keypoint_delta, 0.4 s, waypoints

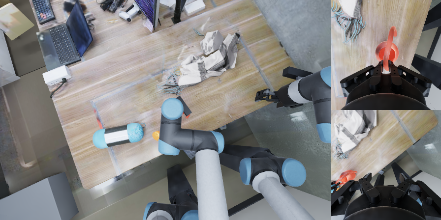R 424 650 147, -2 100 1, 96 2 -27, 85. L 24 828 102, -1 100 0, 56 0 -83, 15. Camera 963, 0 98 17, 100 0 0

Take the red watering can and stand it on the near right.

R462512541483481465401494443 L512402507492500512509501487
